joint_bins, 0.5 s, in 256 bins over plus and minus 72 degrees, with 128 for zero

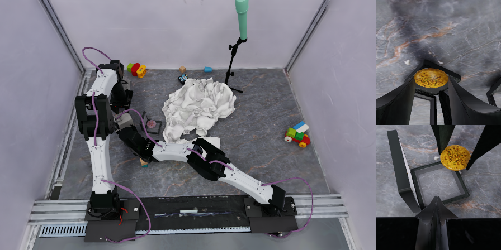R joints 66 158 124 17 32 10, 356 304 27, 81 53 -26, 55 -84 0, 0. L joints 1 137 119 -71 0 5, 433 318 38, 1 0 -100, -6 -100 0, 43. Camera -144 43 902, 51 -3 -86, -3 -100 2

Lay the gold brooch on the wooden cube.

128 124 134 119 128 128 0 131 126 146 112 128 130 90
